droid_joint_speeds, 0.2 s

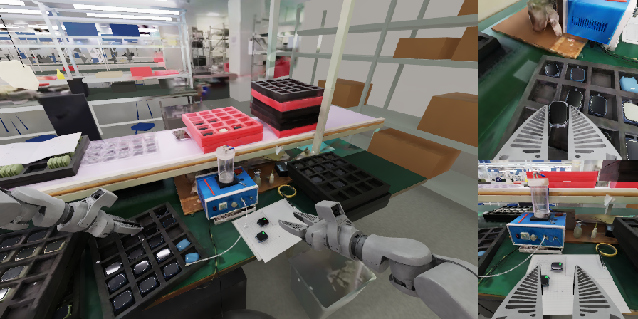R joints -99 -33 7 -136 27 -41 14, 358 -151 153, 76 45 -47, 51 -86 0, 61. L joints -46 82 159 -88 -68 4 -23, 392 429 74, 50 -32 -80, -58 -81 -4, 34. Base. Camera -115 26 671, 86 0 -51, 0 -100 0

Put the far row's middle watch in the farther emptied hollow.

[0.00, 0.00, 0.00, 0.00, 0.00, 0.00, 0.00, 0.48, -0.29, 0.35, 0.15, 0.04, 0.25, 0.08, -0.33, 0.74, 0.000, 0.000, 0.00]
